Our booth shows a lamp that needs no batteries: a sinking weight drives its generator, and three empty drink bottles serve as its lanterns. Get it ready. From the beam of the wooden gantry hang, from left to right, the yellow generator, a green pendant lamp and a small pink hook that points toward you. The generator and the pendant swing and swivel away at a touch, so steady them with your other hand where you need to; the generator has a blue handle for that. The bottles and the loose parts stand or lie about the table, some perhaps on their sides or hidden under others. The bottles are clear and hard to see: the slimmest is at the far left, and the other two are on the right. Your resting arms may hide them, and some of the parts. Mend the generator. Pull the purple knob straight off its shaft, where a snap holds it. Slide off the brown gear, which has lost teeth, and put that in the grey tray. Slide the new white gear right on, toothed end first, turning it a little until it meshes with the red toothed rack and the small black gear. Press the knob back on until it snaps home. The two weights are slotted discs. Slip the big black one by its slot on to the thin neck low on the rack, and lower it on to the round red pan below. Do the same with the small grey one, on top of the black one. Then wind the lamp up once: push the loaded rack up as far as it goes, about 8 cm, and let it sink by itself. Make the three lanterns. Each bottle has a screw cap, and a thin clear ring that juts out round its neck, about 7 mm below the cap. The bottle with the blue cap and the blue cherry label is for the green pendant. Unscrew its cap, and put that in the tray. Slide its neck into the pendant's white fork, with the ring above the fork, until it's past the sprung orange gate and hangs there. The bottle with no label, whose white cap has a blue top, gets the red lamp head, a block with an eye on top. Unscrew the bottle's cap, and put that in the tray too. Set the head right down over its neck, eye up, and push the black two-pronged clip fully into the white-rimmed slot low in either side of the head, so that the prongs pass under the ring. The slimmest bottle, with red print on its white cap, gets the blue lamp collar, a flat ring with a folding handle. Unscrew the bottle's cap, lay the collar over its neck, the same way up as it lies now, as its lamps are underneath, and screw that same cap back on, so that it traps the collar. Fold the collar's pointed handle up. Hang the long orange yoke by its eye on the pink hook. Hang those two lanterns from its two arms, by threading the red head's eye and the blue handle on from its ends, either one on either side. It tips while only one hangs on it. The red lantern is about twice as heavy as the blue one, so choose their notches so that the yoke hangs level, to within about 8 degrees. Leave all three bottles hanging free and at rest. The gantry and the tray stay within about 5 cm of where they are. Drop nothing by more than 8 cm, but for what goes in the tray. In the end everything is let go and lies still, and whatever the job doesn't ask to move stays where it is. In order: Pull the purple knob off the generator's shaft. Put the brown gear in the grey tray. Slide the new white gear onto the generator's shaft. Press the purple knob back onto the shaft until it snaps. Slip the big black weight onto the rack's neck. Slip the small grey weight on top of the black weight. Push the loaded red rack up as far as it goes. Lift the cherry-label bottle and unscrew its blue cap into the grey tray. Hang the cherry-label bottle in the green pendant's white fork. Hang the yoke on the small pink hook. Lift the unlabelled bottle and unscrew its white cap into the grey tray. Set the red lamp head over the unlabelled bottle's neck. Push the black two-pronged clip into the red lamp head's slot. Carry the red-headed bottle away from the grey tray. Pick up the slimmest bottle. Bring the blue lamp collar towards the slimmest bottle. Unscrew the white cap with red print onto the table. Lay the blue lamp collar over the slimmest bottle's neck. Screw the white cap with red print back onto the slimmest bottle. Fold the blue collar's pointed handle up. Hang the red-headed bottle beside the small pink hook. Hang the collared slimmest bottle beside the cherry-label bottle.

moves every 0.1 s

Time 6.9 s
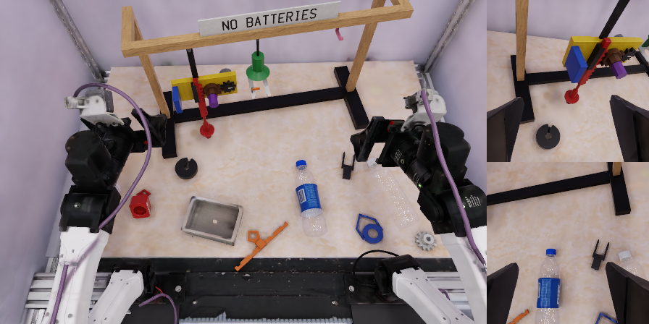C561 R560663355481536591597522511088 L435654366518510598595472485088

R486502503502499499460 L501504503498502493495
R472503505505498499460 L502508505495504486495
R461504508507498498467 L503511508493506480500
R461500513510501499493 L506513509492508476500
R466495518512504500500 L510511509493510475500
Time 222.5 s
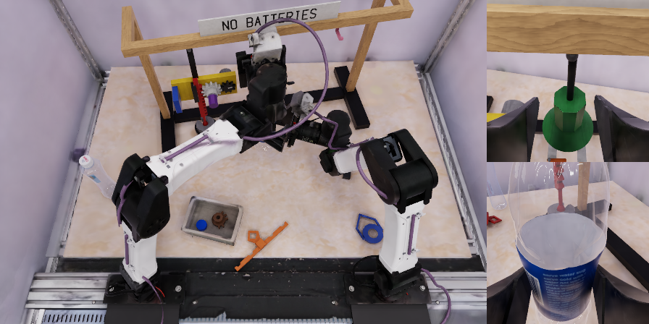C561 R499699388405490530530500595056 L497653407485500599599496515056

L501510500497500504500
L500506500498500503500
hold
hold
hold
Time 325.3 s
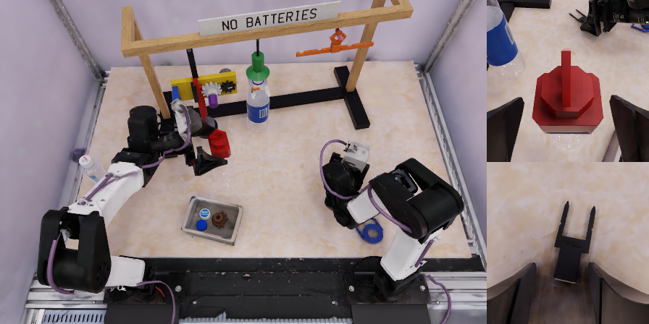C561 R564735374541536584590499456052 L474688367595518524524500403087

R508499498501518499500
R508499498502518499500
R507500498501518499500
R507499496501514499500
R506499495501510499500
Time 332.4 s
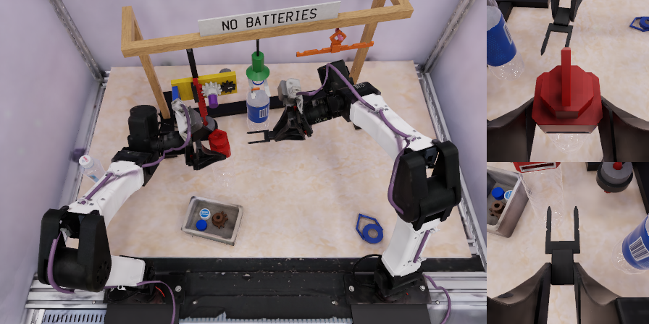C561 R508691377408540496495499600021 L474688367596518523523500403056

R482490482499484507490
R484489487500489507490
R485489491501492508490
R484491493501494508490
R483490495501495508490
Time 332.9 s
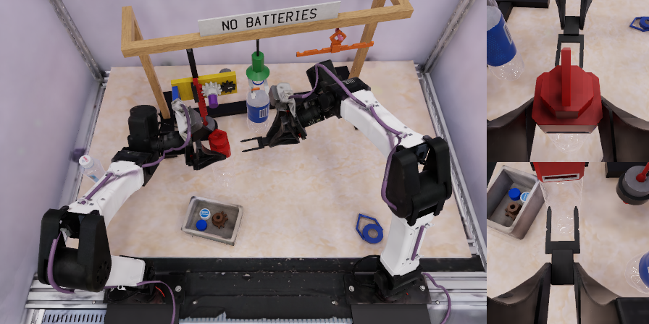C561 R503691372410540486485501599021 L474688367596518523523500403056

R483490497501496508490
R484491498501497508490
R487492499501497508490
R490493499501497507490
R493494498500497507490
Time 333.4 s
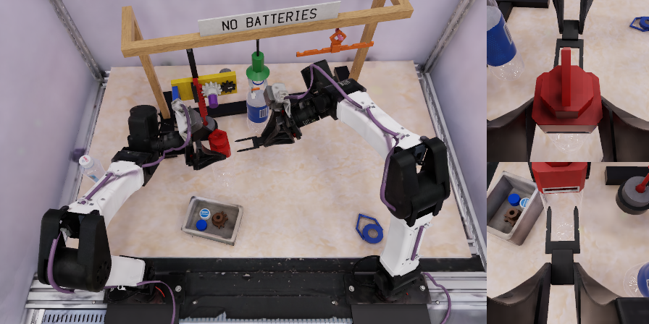C561 R500690372409539485484500599021 L474688367596518523523500403056

R494494498500497507490
R494494498500497507490
R494494498500497506490
R495495497500497506490
R496496497499498505490
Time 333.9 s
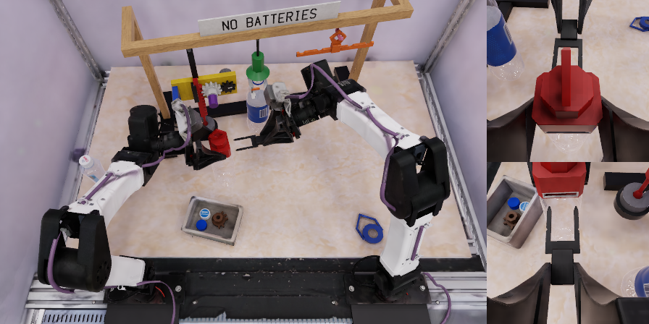C561 R499689372408536484483498598021 L474688367596518523523500403056

R497498497499498503490
R498498498
R499498499
hold
hold
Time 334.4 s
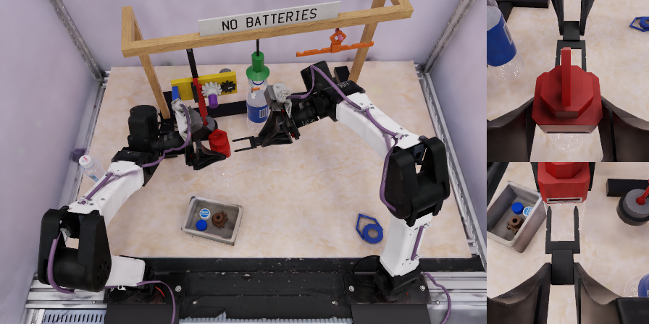C561 R498689371407534483481499598021 L474688367596518523523500403056

hold
R499499502501499500490
R498499504502498500490
R495499503
R493499502
R492499499
R492498500
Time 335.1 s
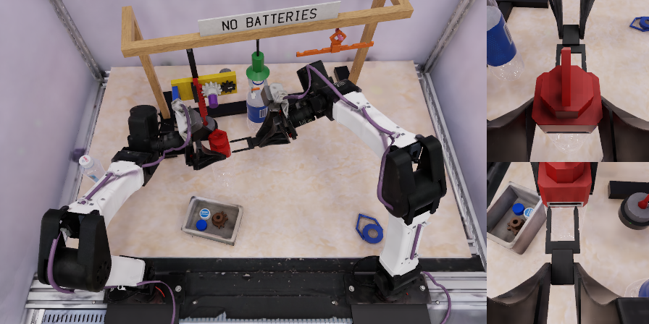C561 R497689371408534481479499598021 L474688367596518523523500403056

R492498502
R493499503
R491499503
R490499502
R488500502503500501490
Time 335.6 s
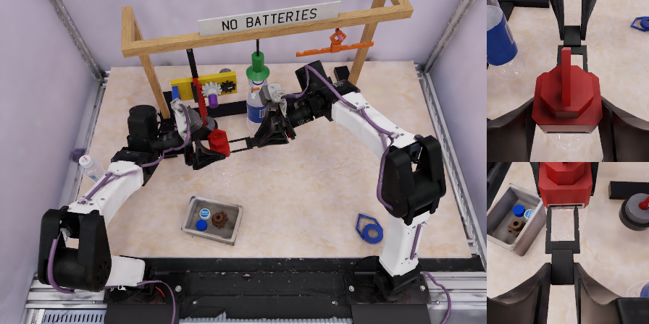C561 R496689371408534481480500598021 L474688367596518523524500403056

R486500501503500501490
R484500500504500501490 L502500498
R483500499504499501490 L503500498
R484500499505499501490 L503500497
R485499498505498501490 L504500496
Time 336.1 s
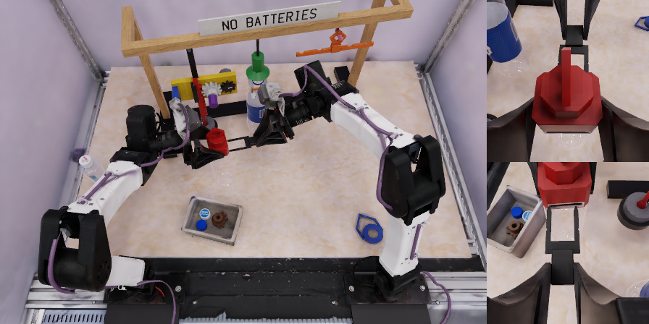C561 R495689372408534483482501598021 L473688368595519525526500403056

R485499497505498501490 L505499495
R486499497505498501490 L506499495
R486499497505498501490 L506500495
R486499497505497502490 L506499495
R486499496505497502490 L506499495
R486499496505497502490 L506499494
R490499497505497502490 L506499494
R494499498505497502490 L506499494
R493499498505497502490 L506499494
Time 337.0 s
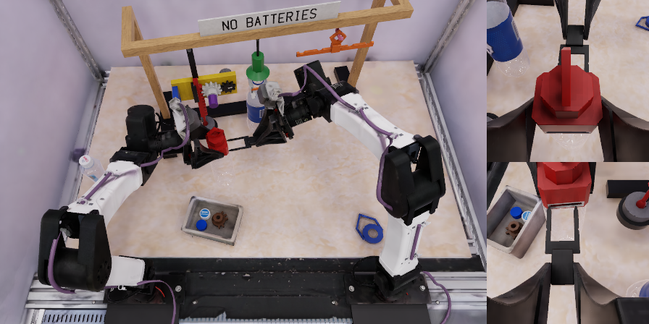C561 R495689372408534483482501598021 L473688368595519526526500403056

R496499499505497501490 L506499494
R499499499504497501490 L506499494
R501499499504498501490 L506499495
R503498500503498501490 L505499495
R506498501503498501490 L502499497
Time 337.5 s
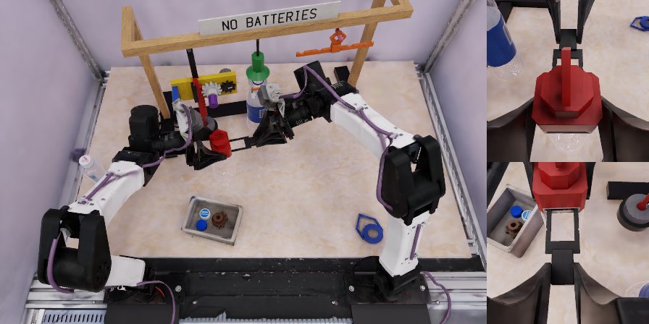C561 R495689371408534482481499598021 L475688367596518523523500403056

R508499502
R507498503 L498500501
R505498503 L498500501
R505499504 L498500502
R505499504 L498501502
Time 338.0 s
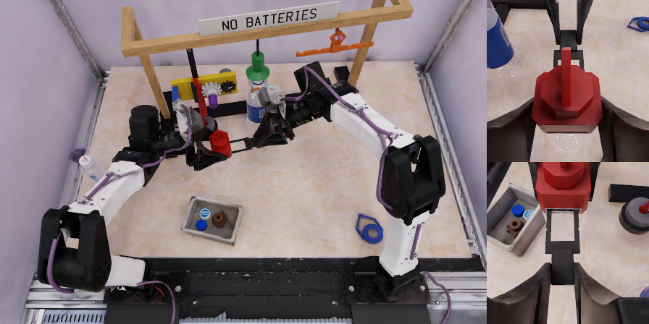C561 R495689371408534480478497598021 L475688366596518522522500402056

R505499504 L498501502
R505499504
R503499504
R502500503
R500501502
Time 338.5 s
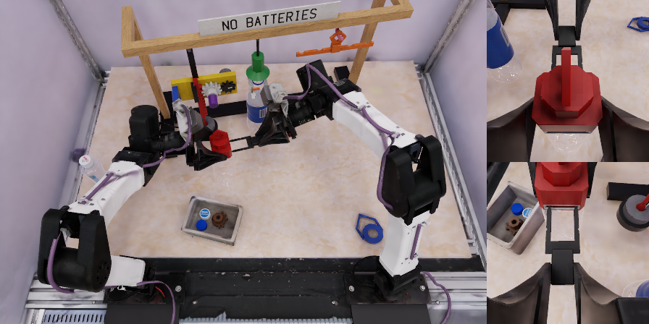C561 R497689371408534481479497598021 L475688366596518522522500402056

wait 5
R498500501
R496500500
R495500500
R493500500
R492500499
R491501499
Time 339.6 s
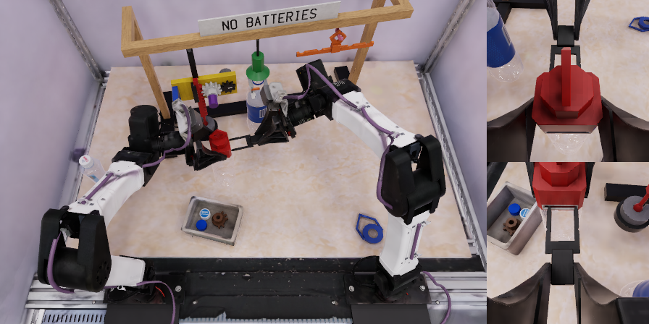C561 R496689372408533482479496598021 L475688366596518522523500403056

R489501498
R487502497
R486501496 L501500498
R485502495 L502500498
R487502494 L502500498
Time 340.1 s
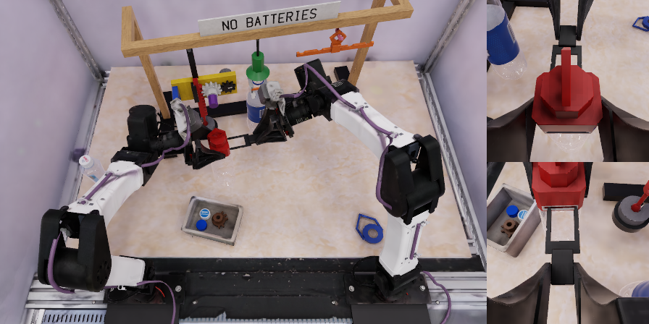C561 R495689373408534483481497598021 L474688367595518524525500403056

R488502494 L502500497
R488502493 L503500497
R488502493 L503500496
R489501494 L503500496
R489501494 L502500497
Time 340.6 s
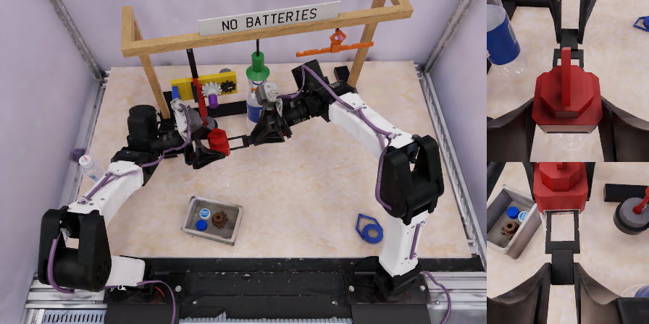C561 R493689372408534482480497598021 L474688367595518524524501403056

R493501496 L502500497
R499501499
R503501501
R503501501
R504501501
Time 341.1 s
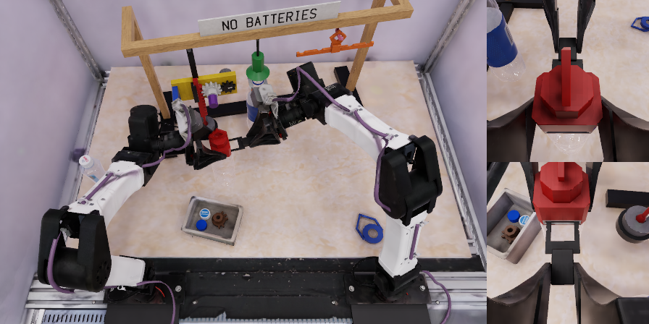C561 R491689371408534481479496598021 L475688367596518523523501403056

R503501500
R503501500
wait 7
R496500498
R491500497
R486499496
R482499497
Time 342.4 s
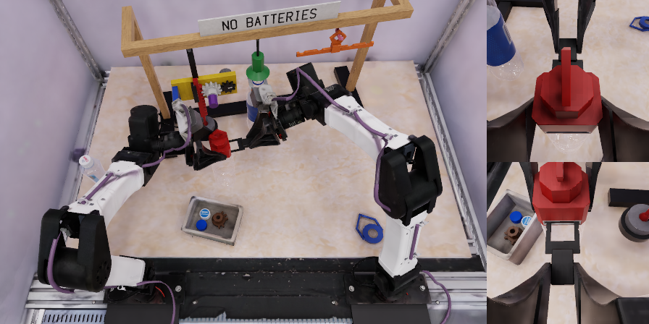C561 R491689371408533481479499598021 L475688367596518523523500403056

R478498497
R476498497
R476498497
R475498498
R474499498
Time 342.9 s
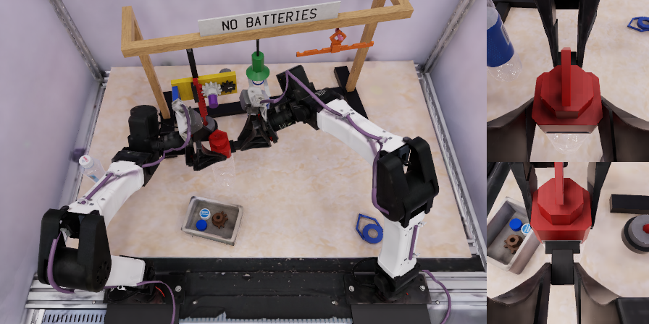C561 R485689369408535481480499598021 L475688366596518522522499402056

R474499498
R479499499 L499500502
R483500501 L499500502
R485500500
R485500500502499502490
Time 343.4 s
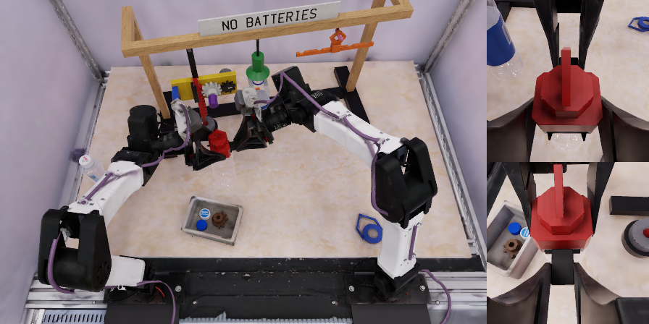C561 R482689368408535482481499598021 L474688366596518522523499403056

R485500500502499503490
R489500501503499503490
R492500502503498503490
R495499502503498502490
R499500502503498502490
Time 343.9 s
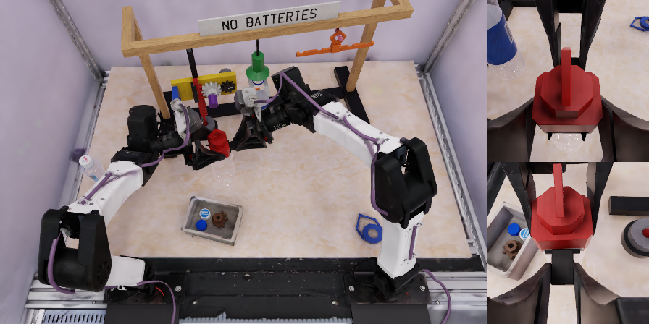C561 R482689369408535483482500598021 L474688367596518523523500403056

R501500502503498502490
R504500503503498502490
R504500503502498502490
R503500501502498502490
R502500500501498502490
hold
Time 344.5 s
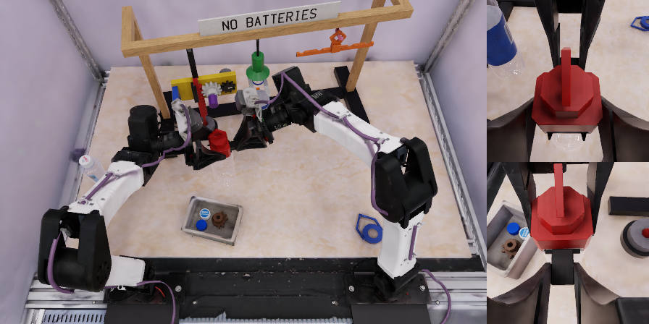C561 R483689369408535483481499598021 L474688367596518523523500403056

hold
hold
R501499501501498501540 L500500500500500500525
R500499501501499501540 L500500500500500500525
R500499500501499501540 L499500500500500500524
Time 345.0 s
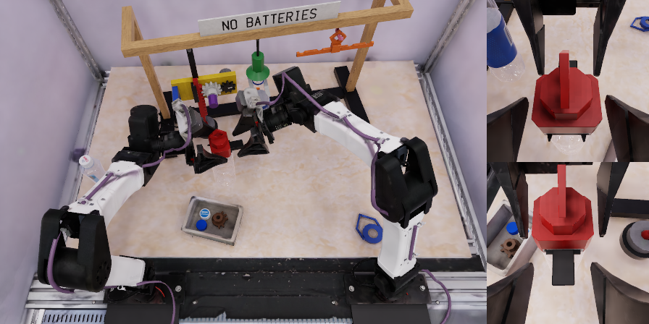C561 R483689369408534482480497598059 L475687367596518523523501403079

R500500501500500500521
R500500501500500500517
R500500501500500500511
hold
hold
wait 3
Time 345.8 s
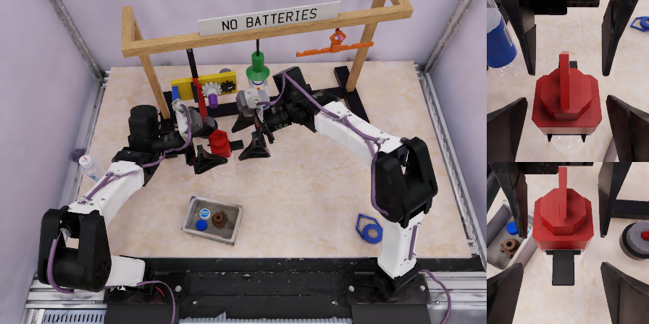C561 R483689369408534482479497598078 L475688367596518523523501403080

hold
hold
hold
hold
hold
R496498500499500503500 L486497497
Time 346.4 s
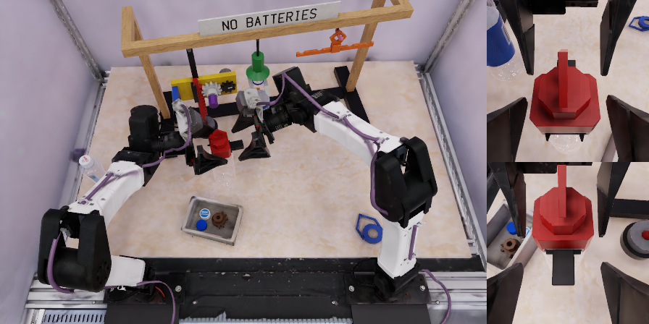C561 R483689369408534481479497598078 L475688366596518522523500403080

R492497499498500505500 L472495493
R492498499499500505500 L473495494
R490500497497500506500 L471493492
R489502494497500506500 L475494490
R488502494496500507500 L475495490
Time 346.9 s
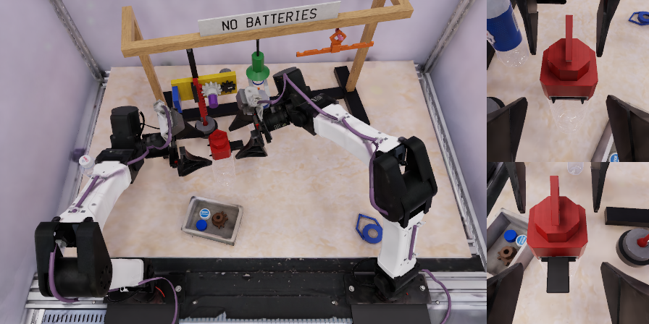C561 R481689370406528482480497598078 L464686365595519524525500403080

R486499494497500509500 L482497492
R482495492497499511500 L493499492
R479494491497499512500 L500501493499503500500
R479492490498498512500 L500500496
R481493492498499511500 L501498498
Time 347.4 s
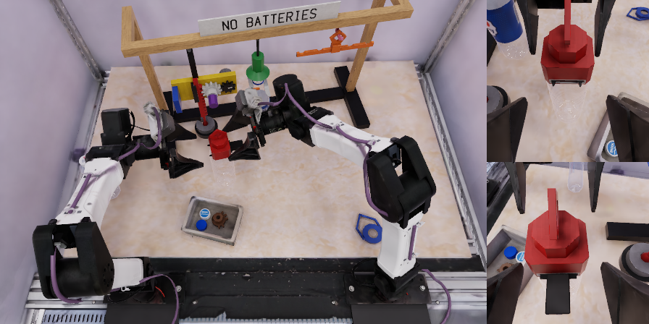C561 R476688369403517481480498598078 L460686363595519523524499403080

R486495494498499508500 L501498499
R487498494498500507500
R487499493498500506500
R486500492498500507500
R486501492497500506500
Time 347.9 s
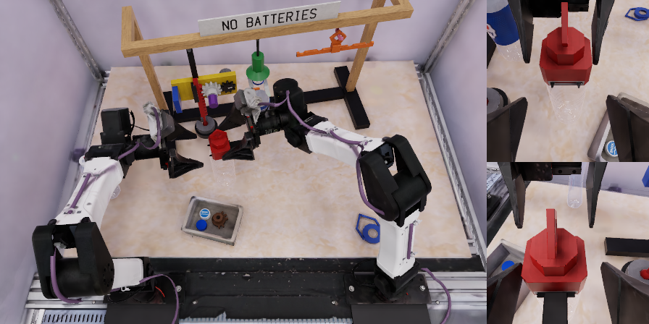C561 R473687368402509480480497598078 L460685363596519523523500403080

R490501493497500505500
R493501494498500503500
R495500494
R496502494
R496504495
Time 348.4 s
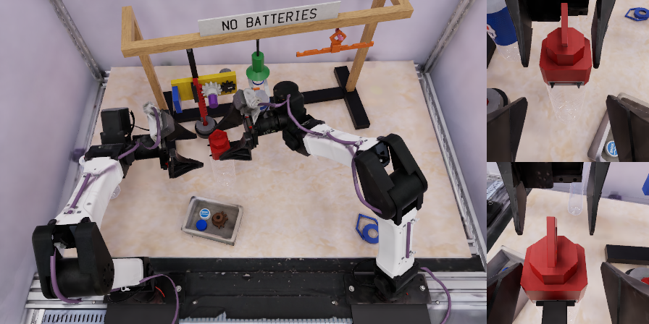C561 R471686368402505479479496598078 L460685363596519523523500403080

R496504495
R496504495
R497503498
R499502501
R500500503
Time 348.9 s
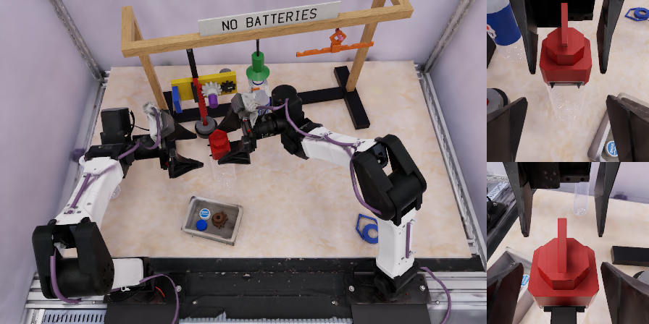C561 R470687366402504478478498598078 L460685363596519523523500403080

R500500503
R501500502
R501500502
hold
hold
hold
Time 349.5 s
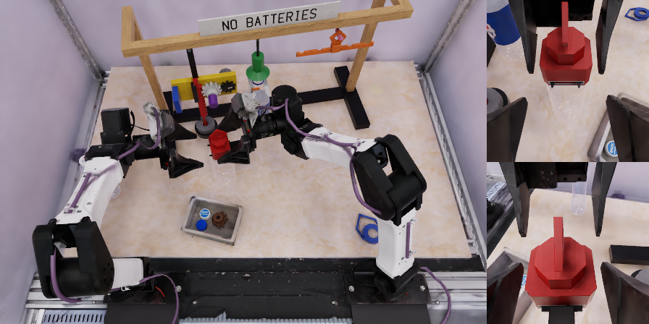C561 R470687366402504480479498598078 L460685363596519523523500403080

R501499501500500500460
R501499501500500500460
R500499500500500500460
R500499500500500500460
R500499500500500500460
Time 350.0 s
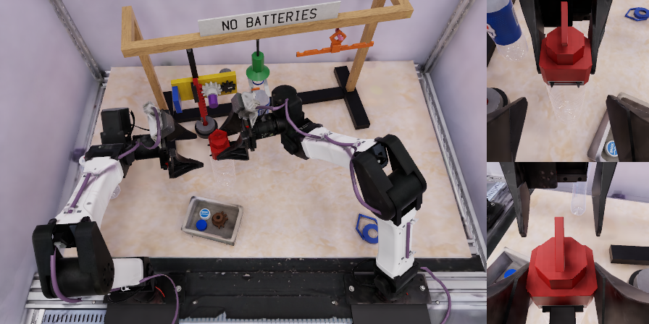C561 R470687366402504479479498598056 L460685363596519523523500403080

R500499501500500500460
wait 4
R501487500 L492502499501492499508
R502475500 L485503498501484499508
R515470502500506500490 L479505495501477499506
R529466503501511501490 L475502498502473500500
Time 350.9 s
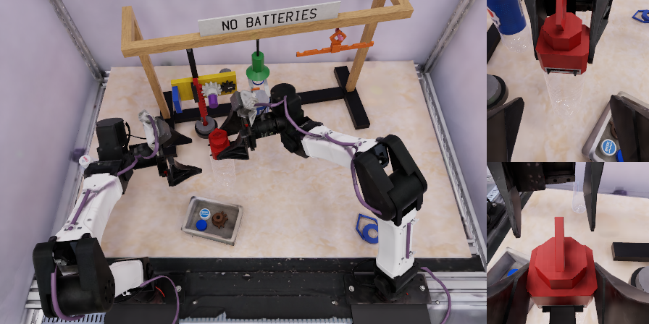C561 R470687366402506480480502598056 L458687361594518530531499405087

R530467503503510502490 L480498504503478501500
R538470504504513503490 L480501506501478500500
R540477506504514503490 L479505506499477500500
R538486503503513502490 L479509503498478500500
R541483506505514503490 L478506502500477500500
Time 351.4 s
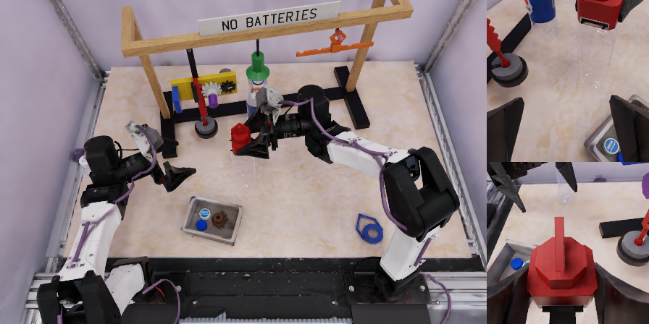C561 R485684368400508497497505600056 L451687360583516553554501416087

R542478507507515504490 L476506503500476500500
R539479505507514504490 L477508503499477500500
R541477505507515504490 L476508503499476500500
R541477506508515504490 L475508503500475500500
R538480505507513504490 L476509503499476500500
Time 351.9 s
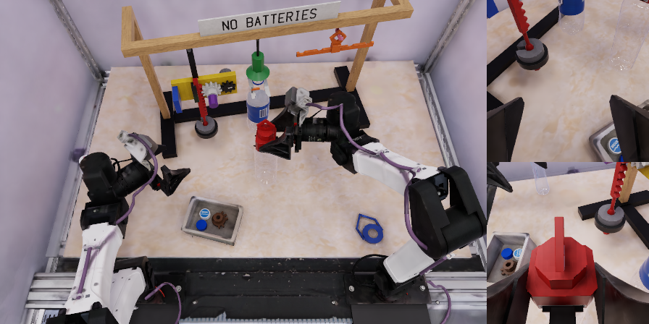C561 R501683369402509516516505599056 L446687358570515570571503429087

R540481506507514503490 L474509502500475499500
R541481507507515503490 L472509503499474499500
R538483505507514503490 L474512502498476499500
R541483505507514502490 L472511501498475499500
R542484505507514502490 L472513500498474498500
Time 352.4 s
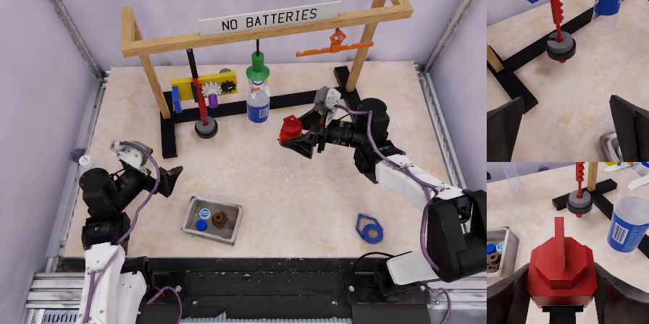C561 R516682372406509534534503594056 L439687358551513585585505448087

R538485504506513502490 L473516499497476498500
R540487504505514502490 L473517499497475498500
R541488503504514501490 L473516499496474498500
R538490503504513501490 L475516499496476498500
R540489503504514501490 L472517498496475498500
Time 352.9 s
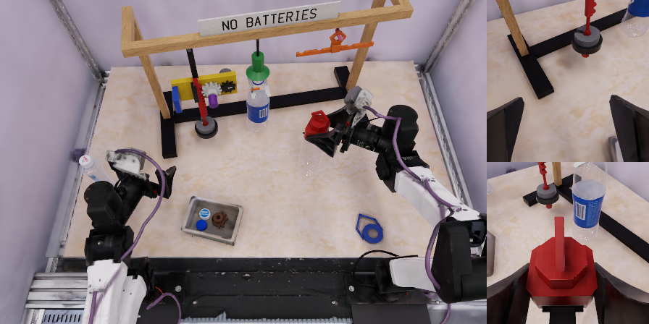C561 R533680374414508551551502586056 L434688357532511594594504467087

R541490503504514501490 L469516498497473498500
R538492502503513500490 L470516498497475498500
R540491503503514500490 L470516497497474498500
R540491502503514500490 L468516497498472498500
R537493502503513500490 L470516496498474499500
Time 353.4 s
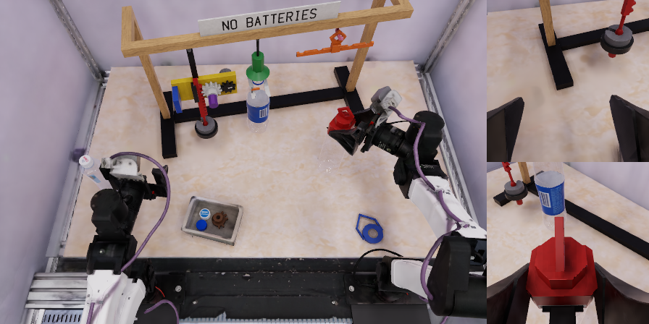C561 R548680376426508566567502575056 L428690356511511599599502489087

R540493502503513500490 L468515496498473499500
R541493502503514500490 L465513495499471499500
R537493502503512500490 L467512495499473499500
R538492501504513500490 L468512494500473499500
R539492502504513499490 L465511493500472499500
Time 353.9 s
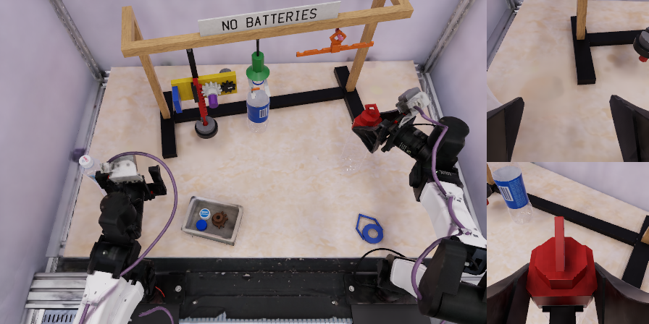C561 R563680378438508578578502562056 L422692355490512599600502509087

R537492501504513499490 L468510493501474499500
R540490502504514499490 L468509493501473499500
R540490503504514499490 L468508493502472499500
R537490503504513499490 L471506493502474499500
R540489503504513498490 L470505492503473499500
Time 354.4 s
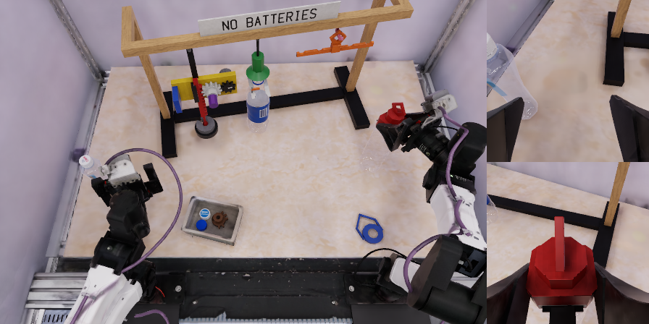C561 R580680378455509589589503545056 L414695353466514593594503534087

R541489504504514498490 L469504491504473499500
R539489505504513498490 L471503491505474499500
R536491507504512498490 L472504490504475499500
R531491507505510498490 L474504490505476499500
R527489507506509497490 L476503490505478499500
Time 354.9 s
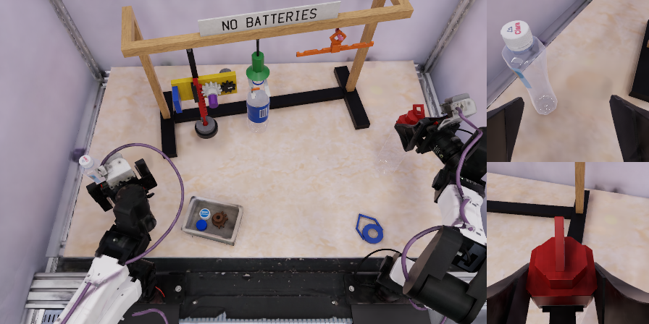C561 R592683379468512594595505532056 L408696352447513584585502553087

R524486506507507496490 L479503490504480499500
R517483506508505495490 L484502490504484499500
R512486505508503495490 L484502490504485499500
R507488505508501495490 L485501491504485500500
R506490504508501496490 L485501491504485500500
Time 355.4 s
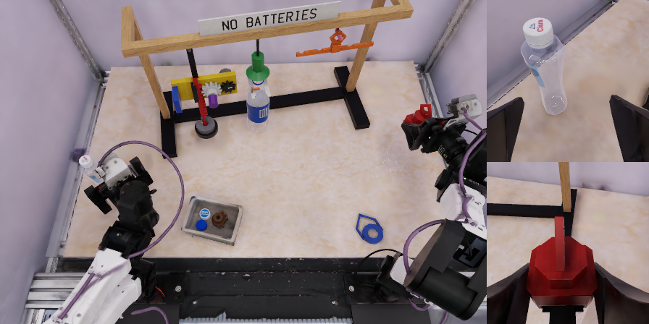C561 R597684380473512596596505526056 L404697351436512576577501564087

R505494503507501496490 L484502491503485500500
R504497502506501497490 L484501490503485500500
R504499501506501497490 L484500490504485500500
R504496502506501497490 L486499491504487500500
R503493501506500496490 L488497491504489500500
